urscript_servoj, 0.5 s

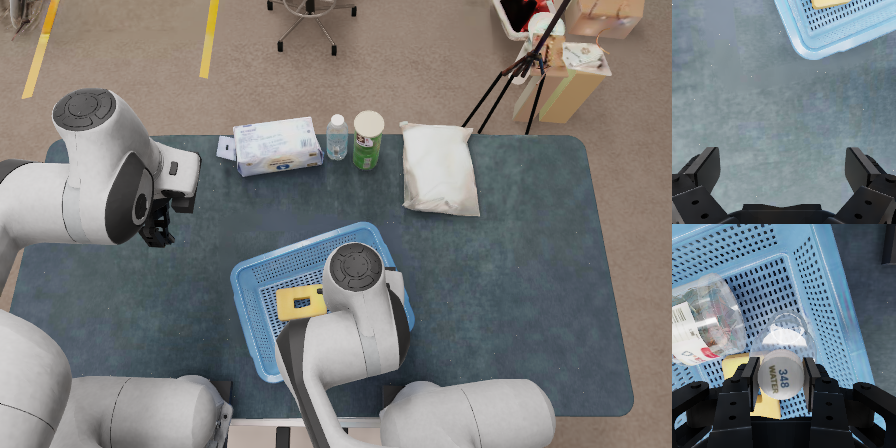R joints 11 -52 40 -175 38 124 59, 196 -74 186, 0 1 -100, -100 -2 0, 29. L joints 0 -40 -1 -153 -1 112 46, 330 240 322, -2 0 -100, -100 3 2, 85. Camera 34 -44 1120, 34 -1 -94, 2 -100 2
servoj([0.1995, -0.9152, 0.7033, -3.0554, 0.6655, 2.1621, 1.0301]) # right
rq_move(167) # right
servoj([-0.0081, -0.6964, -0.0198, -2.6661, -0.0187, 1.9528, 0.7998]) # left
rq_move(0) # left

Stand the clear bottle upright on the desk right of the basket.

servoj([0.1335, -1.1819, 0.4497, -2.9019, 0.4221, 1.7433, 1.0040]) # right
rq_move(255) # right
